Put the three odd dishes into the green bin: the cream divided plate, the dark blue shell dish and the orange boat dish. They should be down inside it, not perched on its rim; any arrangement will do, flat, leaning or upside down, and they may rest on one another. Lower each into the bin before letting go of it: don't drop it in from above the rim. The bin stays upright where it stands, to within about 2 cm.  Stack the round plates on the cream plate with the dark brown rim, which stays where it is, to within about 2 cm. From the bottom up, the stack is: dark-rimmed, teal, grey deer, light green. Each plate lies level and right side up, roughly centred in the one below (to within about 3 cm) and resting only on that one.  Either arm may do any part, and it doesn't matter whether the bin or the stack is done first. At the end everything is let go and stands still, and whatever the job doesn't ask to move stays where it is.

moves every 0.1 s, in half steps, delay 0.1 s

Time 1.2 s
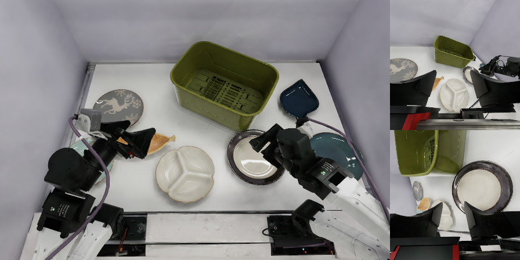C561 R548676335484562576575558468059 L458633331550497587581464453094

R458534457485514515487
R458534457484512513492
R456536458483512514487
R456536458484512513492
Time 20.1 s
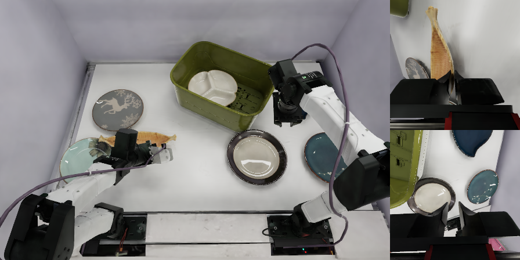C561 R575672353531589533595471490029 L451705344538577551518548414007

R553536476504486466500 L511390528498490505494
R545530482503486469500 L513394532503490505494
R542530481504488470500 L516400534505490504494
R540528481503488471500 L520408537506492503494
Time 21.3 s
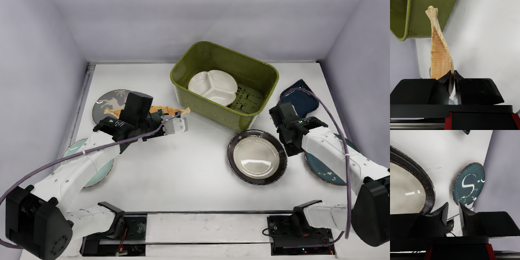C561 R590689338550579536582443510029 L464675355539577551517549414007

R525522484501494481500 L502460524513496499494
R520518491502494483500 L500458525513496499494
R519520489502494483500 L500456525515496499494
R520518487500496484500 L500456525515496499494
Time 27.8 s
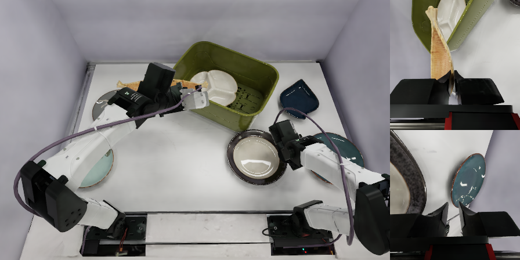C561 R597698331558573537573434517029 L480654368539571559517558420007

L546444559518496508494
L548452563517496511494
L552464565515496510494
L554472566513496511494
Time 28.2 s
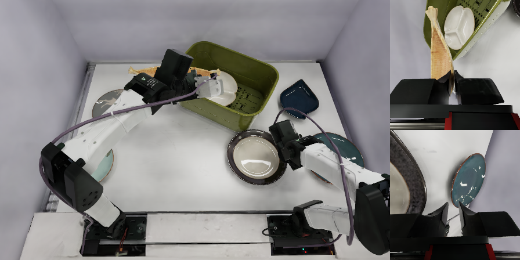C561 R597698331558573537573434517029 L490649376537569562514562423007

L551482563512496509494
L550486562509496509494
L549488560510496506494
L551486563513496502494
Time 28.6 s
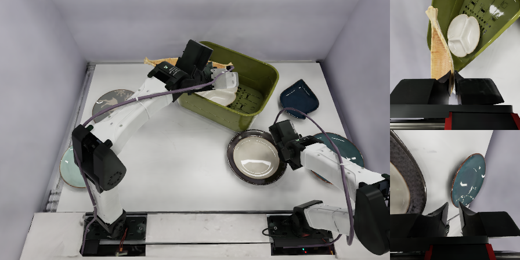C561 R597698331558573537573434517029 L501650386535570562511563423007

L552484562516496496494
L553482564519496492494
L557480567523496488494
L563476573529496482494
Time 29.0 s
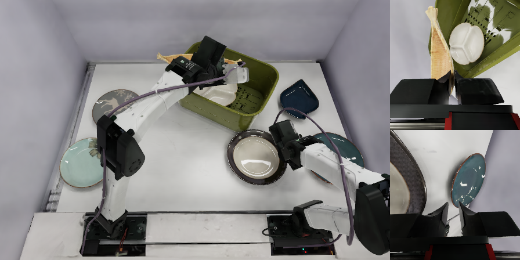C561 R597698331558573537573434517029 L510654394536569563511564424007

L562484571528496480494
L560490568528496480494
L554498562524496482494
L550504557523496483494
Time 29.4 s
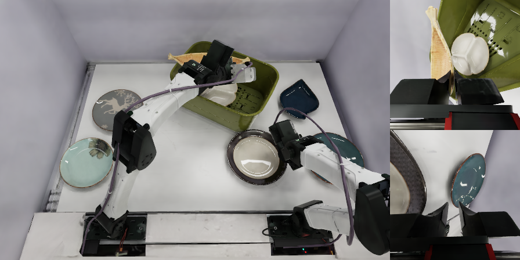C561 R597698331558573537573434517029 L518661402539565566513567427007

L544512551518496488494
L538518548515496490494
L531524544511494494494
L527532540505494497494
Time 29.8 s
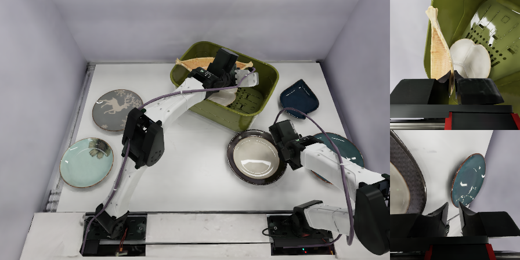C561 R597698331558573537573434517029 L523673407539564566513567427007

L524530539505492497494
L518532538506492499494
L512530530508492498494
L508524527510492497494
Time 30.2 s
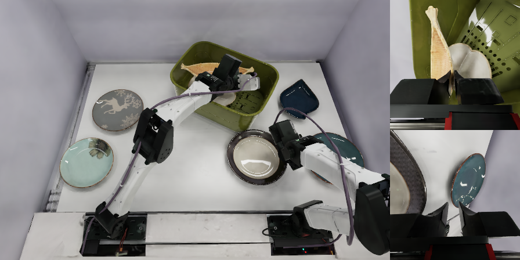C561 R597698331558573537573434517029 L527684411538566564512566425007

L502514520510492497494
L499512514507492496494
L495512507504494500514
L491510505501494502506
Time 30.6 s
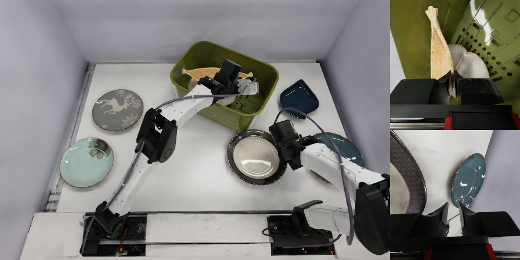C561 R597698331558573537573434517029 L528691412537568563511565424007

L493498508503494501512
L490498508501494502500
L489494506501494502510
L489488501501492502506
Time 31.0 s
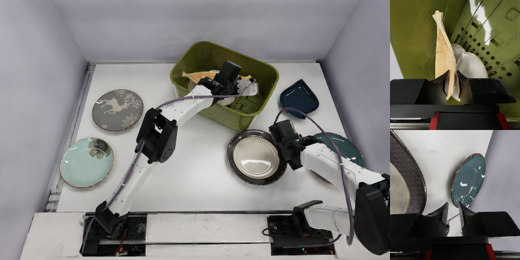C561 R597698331558573537573434517029 L528692412537568563511564424019

L489478488501492502500
L489468476499492503500
L489456463499492503500
L490438453499494503500
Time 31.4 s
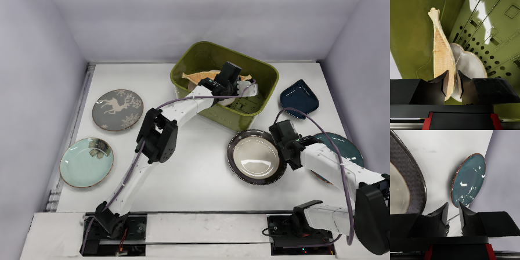C561 R597698331558573537573434517029 L527693411535569563511564424024

L493404454502494499500
L496372459506494494500
L494368464506494494500
L490370469506494494500
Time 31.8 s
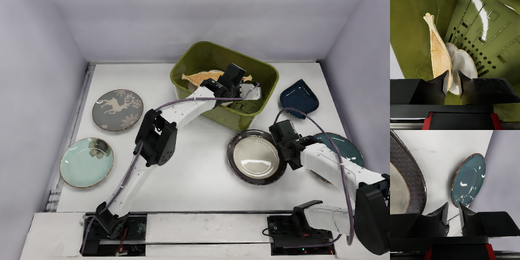C561 R597698331558573537573434517029 L528688404534571561509562422024

L485374476508494493500
L477378478508494493500
L480404484506494494500
L485426490506496494500
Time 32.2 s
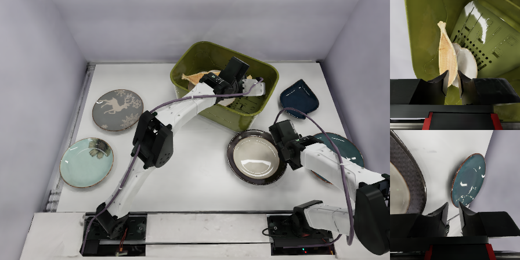C561 R597698331558573537573434517029 L529678401535571561509563422024

L491446496506498494500
L490456494504498495500
L490456494504496495500
L490456494504496495500
L490456494504496495500
L490456494504496495500
L490456494504496495500
L488456495504496495500
L491458496504496495500
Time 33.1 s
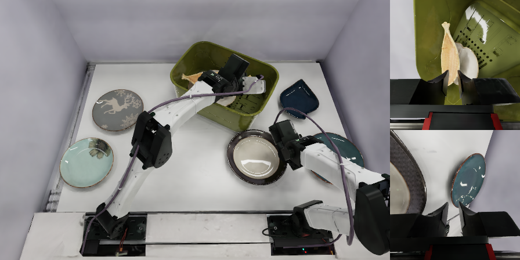C561 R597698331558573537573434517029 L528675401536570562510563423024

L493466495
L494482497
L494492497
L494494497
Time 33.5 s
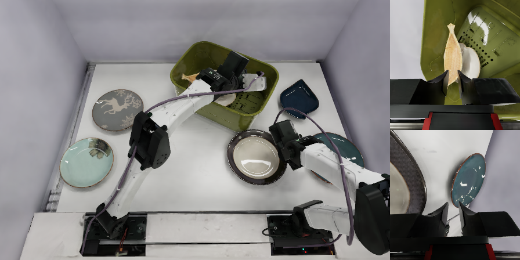C561 R597698331558573537573434517029 L528672401537568563511564424024

L494494497
L494494497
L494494497
L494492497
L495492498
L495490498
L495490498
L496492500
L496492500
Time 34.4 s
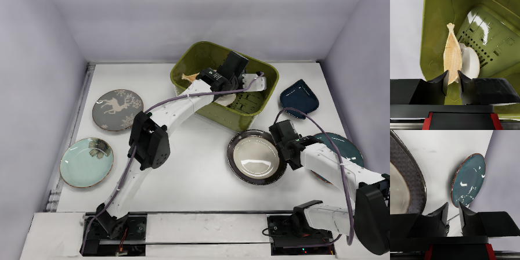C561 R597698331558573537573434517029 L528671400537568563511564424024

L497494499
L497494499
L497494499
L496494500
R497514511502498504500 L490488494
R494528522505496504500 L484482488502498504500
R505542525505492504500 L469464476501496506500
R517548527503490505500 L457444467504494507500
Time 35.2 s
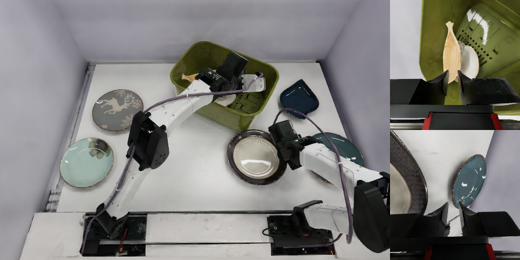C561 R597700332558573537573434517029 L527671399536569563511563424024

R529542520503494505500 L441436464505492509500
R534532520503496505500 L431436462505490509500
R525524516503496505500 L422448470506490511500
R520520512500496504500 L418464474507488512500
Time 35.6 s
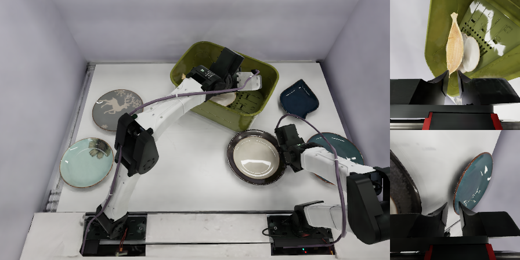C561 R602707332558573536573434517029 L519661393533568565512565425024

R513516511 L412482480505488513500
R511514508500498504500 L410488485508488514500
R506512506502500504490 L408492494508488511500
R503510505503502505490 L409494497512488509500
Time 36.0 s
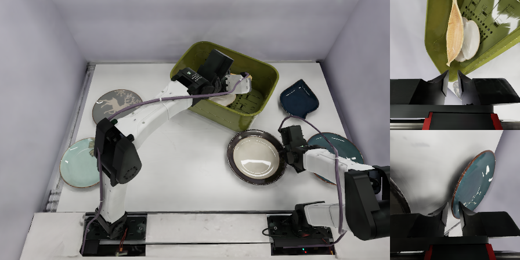C561 R605709332557574536573434518028 L507657386526570567512566426024

R496512502504500503473 L412498498514490508500
R491512500504502503480 L417506498514492508500
R489512497502500504488 L418514497514492508500
R488512495498500505488 L420520500514490508500
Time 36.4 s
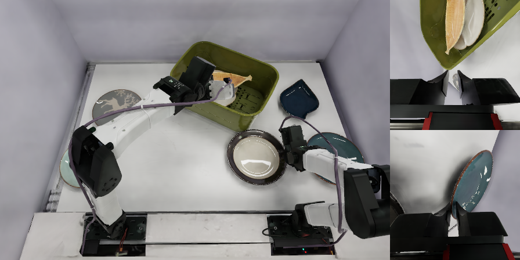C561 R606708333560571536571432517013 L492659382520569569513569428024

R493496495499502503488 L420526500514490508505
R497482495500504500490 L421528502514490508505
R499458489497506495490 L421532502514490508500
R501434486497510490490 L421532502515490510500
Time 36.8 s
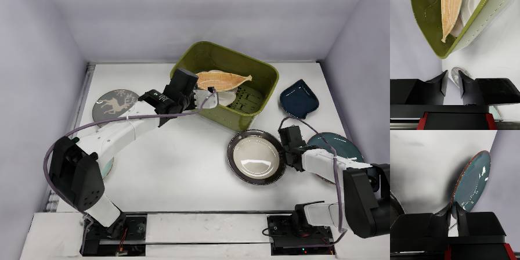C561 R606707332562570536569430517011 L479664378514568572513571431028

R498414488501510490491 L428530503512492509500
R492406490503508489493 L436528503512492509500
R494408494505506488495 L449522507511494508500
R486406512512504489495 L444528506510494510500
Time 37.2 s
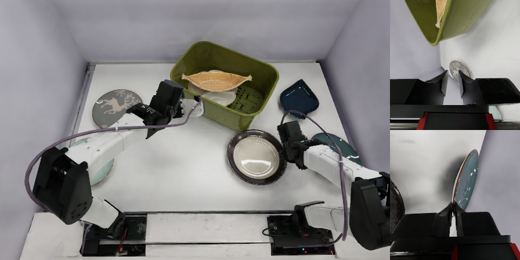C561 R605699331565569533567428517006 L468670375509566575514573433028

R480402527519500489495 L436534503510494510500
R483418532521498488495 L424540498509492513500
R491434530520498487495 L420540496509492513500
R505448522517500486495 L424536498511492512500
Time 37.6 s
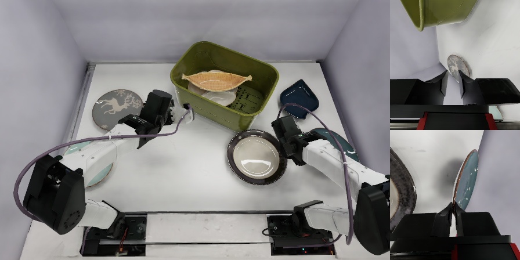C561 R599692332562570536569429518006 L458676372504565576513575435028

R513450516514502483495 L424536498511492512500
R514450517514504483495 L424536498511494512500
R514450517515504485495 L426536497511494512500
R515450519515504485495 L426536497511494512500
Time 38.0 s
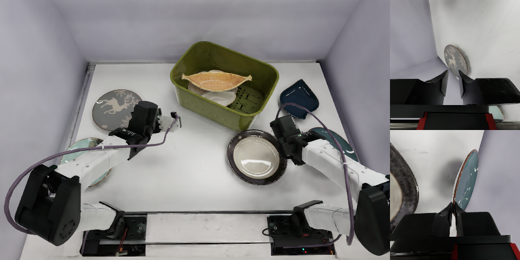C561 R599692332562570536569430518006 L445683369496563578513577438028

R516450521516502484495 L430534497510496510500
R516450521516502484495 L433534498510496510500
R516450521516502484495 L437532498508496510500
R514450522516502484495 L445530500508498510500
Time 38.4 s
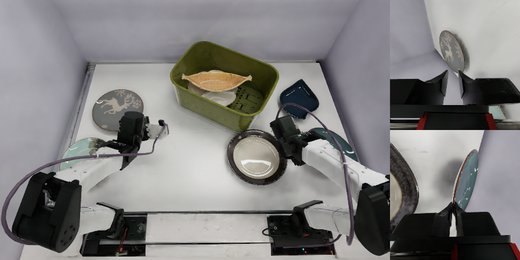C561 R599692332562570536569430518006 L433690365489561579512579440028

R514450522516502484495 L454526503507498508500
R516450521516502484495 L470518507507500505500
R516450521516502484495 L478518510505502504500
R516450521516502484495 L481520511503502505500
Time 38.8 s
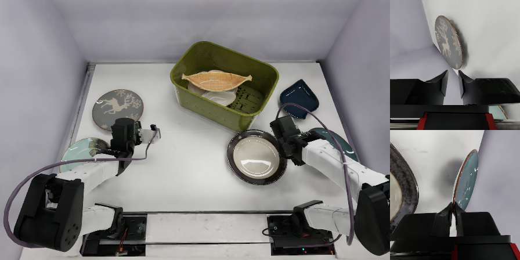C561 R599692332562570536569430518006 L425693364484558580512581443028

R516450521516502484495 L479526507
R516450521516502484495 L482534505496500505500
R516450521516502484495 L488536502493500504500
R515454519514502483495 L492536502492500502500
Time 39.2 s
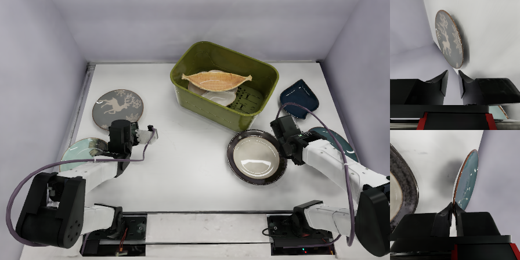C561 R598691333562569537569430517006 L423695364483557581512582445028

R516464512509504484495 L491536500490500503500
R516476505505504484495 L490536499490500503500
R515480503504504486495 L490534499490500503500
R514482501504504486495 L493530499492500502500
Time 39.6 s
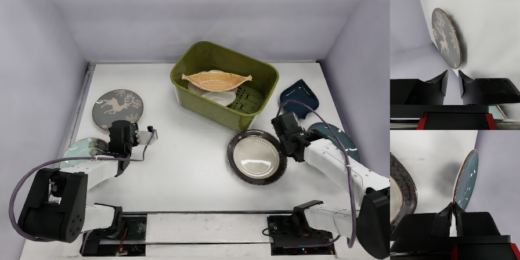C561 R599689335562567540568428514006 L422697364482558580512581443028

R514482501504504486495 L494528501493500504500
R514482501504504486495 L496524502493502504500
R514482501504504486495 L496524500493502504500
R514482501504504486495 L496522500493502504500
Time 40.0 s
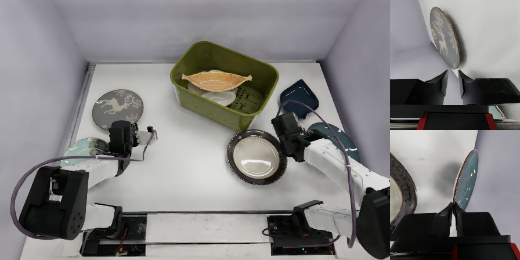C561 R599688335562567540568428514006 L421698364482558579512581443028

R514482501502502487495 L496522500493502504500
R513486502501502490495 L496522500495500503500
R508490502501502493495 L496522500495500503500
R505494502 L496522500495500503500
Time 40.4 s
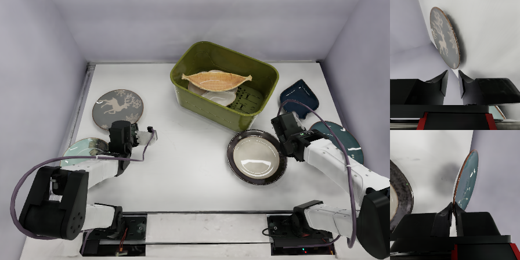C561 R600687335565564540566426513006 L421698364482558579512581443028

R504494500 L496522500492502502500
R504496500 L498522501492502502500
R504498500 L497520499494502501500
R504498500 L498516501
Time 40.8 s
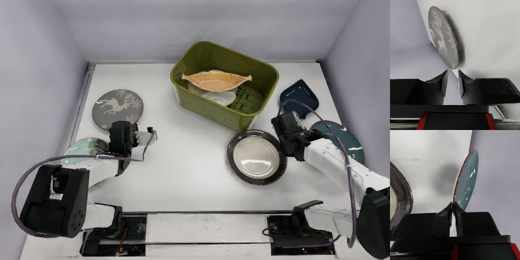C561 R600687335566564540565425512006 L421698364482559579512581442028

R503498501 L498514501
R503498501 L498516501
R503498501 L497514499
R504498500 L496514500
R504498500 L497514499
L497514499
L497514499
L497514499
L497514499
L498514501
L498514501
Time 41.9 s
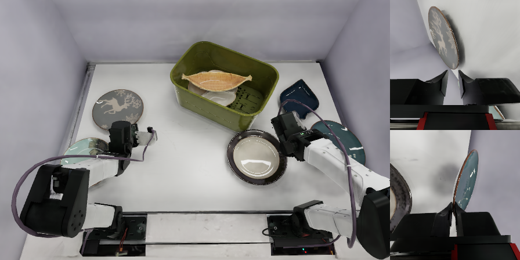C561 R600686335566563540564425512006 L421699364482559579512581442028

L498512501
L498510501
L498508501
L498508501
R494504485499506498495 L498508501
R490510469496514497495 L498508501
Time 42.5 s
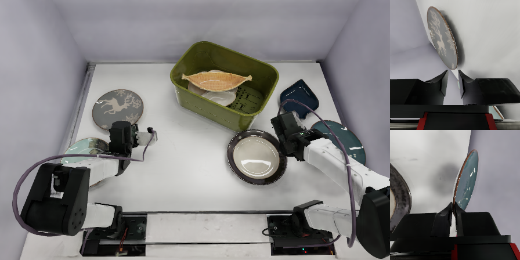C561 R600686335567563540564424513006 L421699364482560578512580442028

R471510455494514494495 L498508501
R454510445493512492495 L497510499
R439504442495504491495 L498508501
R434498442497500490495 L498508501
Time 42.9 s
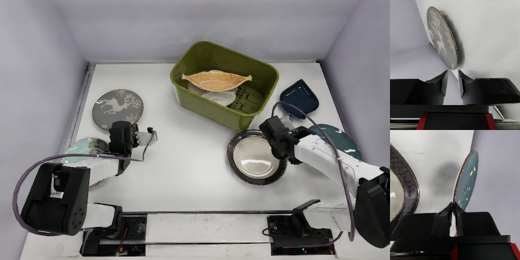C561 R594688332569562538562423515006 L421699364482560578512580441028

R438494441494500489495 L498506501
R445494441491502487495 L498506501
R449494444487506484495 L498506501
R450494443484508484495 L498506501
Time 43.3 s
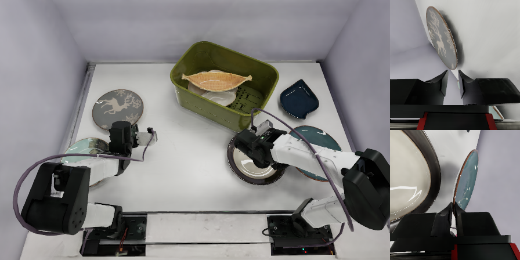C561 R579688328566561543560422518006 L421700364482560578512580441028

R451494445482510485495 L498506501
R451496445480512484495 L498506501
R455498443477514483495 L500504500
R457502442474514482495
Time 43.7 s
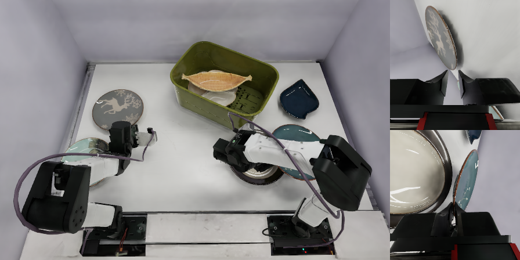C561 R564688329566558547557420518006 L421700364482560578512580441028

R460502444472510481495
R462498448469508481495
R465498453469504481495
R465500457470500482495
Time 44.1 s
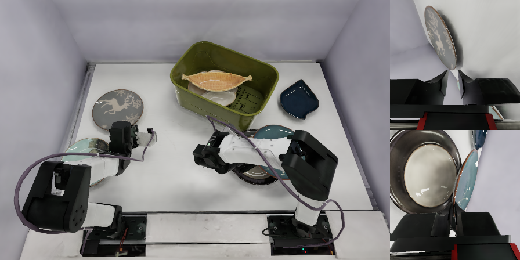C561 R550690329565558549557420520006 L421700364482561578511580441028

R473514460471498484495
R477528462472498486495
R505544459471502484495
R525556454472506486495
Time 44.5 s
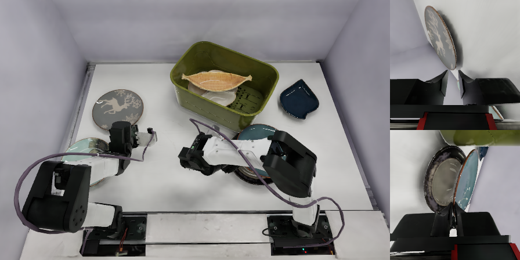C561 R539694331561559552556421524006 L421700364482561578511580441028

R537554448472510486495
R542550443473512488495
R537548439472516490495
R530554438471520497495
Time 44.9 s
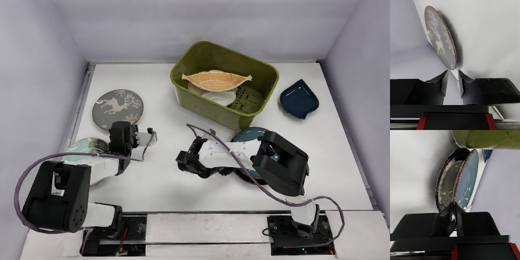C561 R537699331561560553555421526006 L421700364482561578511580441028

R522562436472524504495
R514572433472526511495
R508580432472528515514
R503586430470530521500
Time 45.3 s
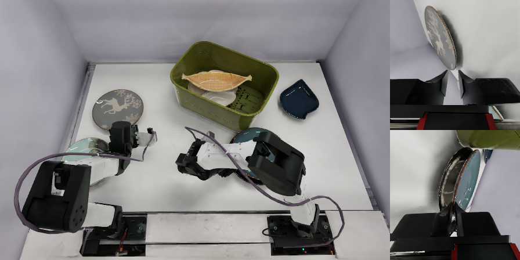C561 R537702330561559553554420527006 L421700364482561578511580441028

R505576434466526525508
R508560436463522527500
R510554435459524534506
R510548435458526539508
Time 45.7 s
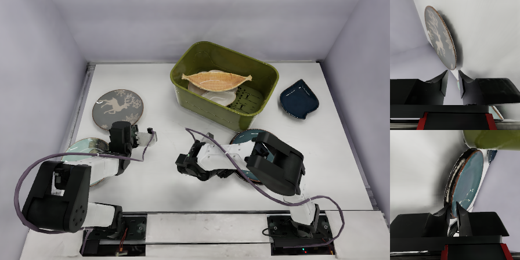C561 R536704330559562552556422529015 L421700364482561578511580441028

R509536429459530534508
R504530420462530526500
R493522413464530517500
R485512406465530515500
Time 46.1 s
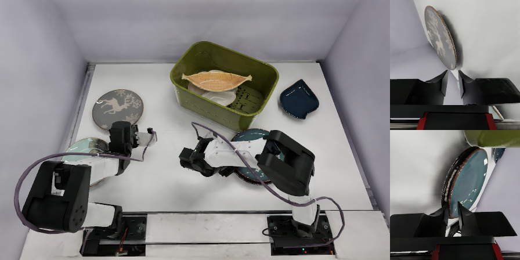C561 R537704330555568549563428530023 L421700364482561578511580441028

R475500404466530512500
R467490406470526507500
R473482421475520500500
R485474435480514493500
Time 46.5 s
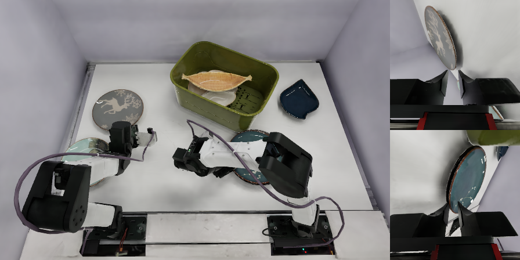C561 R530700327552571547567432529024 L421700364482561578511580441028

R499458457487508489500
R503446476495502487500
R502456478494504494500
R502474474489506501500
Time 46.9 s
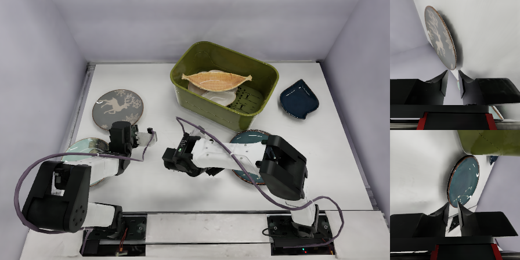C561 R523691328550568553566430528024 L421700364482561578511580441028

R512498464483510502500
R518510458479512500500
R519512455478512501500
R518514454478512501500
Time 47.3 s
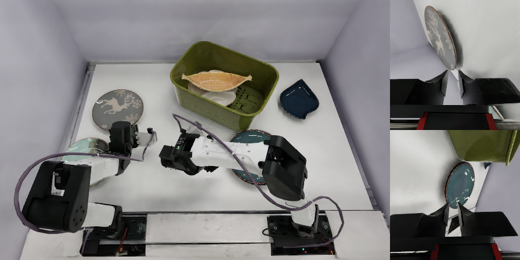C561 R522687330549566557565429526024 L421700364482561578511580441028

R516514455478512501500
R516514455478512501500
R518514454476512502500
R518516454476512502500
R518516454476512502500
R518516454476512502500
R517516452476512502500
R517516452476514502500
R515516453476512502500
R513518454477512504500
R512518455477512504500
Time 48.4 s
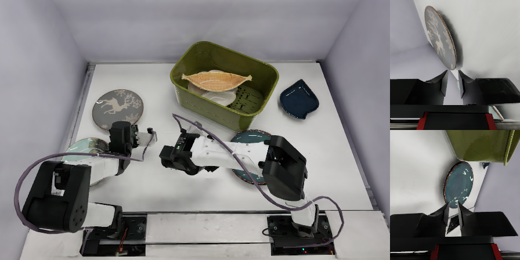C561 R523686330550566557564428526024 L421700364482561578511580441028

R512518455478512505500
R512520455478514505500
R512518455478514505500
R512518455478512505500
R512518455478512505500
R512518455478514505500
R512518455478514505500
R512520455478514505500
R512520455478514505500
R512520455478514505500
R512520455478514505500
R512520455478514505500
R513518457478512505500
R510518460480510504500
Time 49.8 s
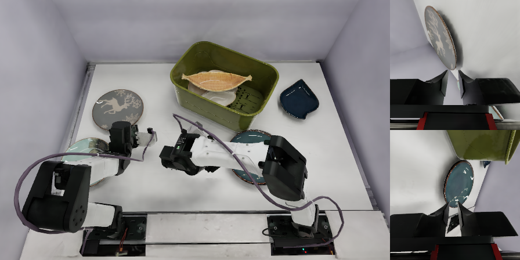C561 R523687329550566555565429526024 L421700364482561578511580441028

R509514466481508503500
R505512472484508504500
R505512472486508503500
R504512475486508503500
